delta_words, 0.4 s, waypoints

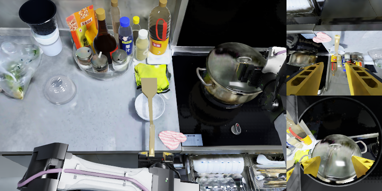R 412 613 446, 5 48 88, 100 3 -7, 77. L 75 725 172, 6 73 68, -100 6 3, 50. Camera 881, 4 88 47, 100 -5 0

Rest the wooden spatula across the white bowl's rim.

R up 23 away 7 tipaway 5 ccw 1 tipright 1 open 1 L left 6 up 1 away 2 tipaway 1 ccw 1 tipleft 1
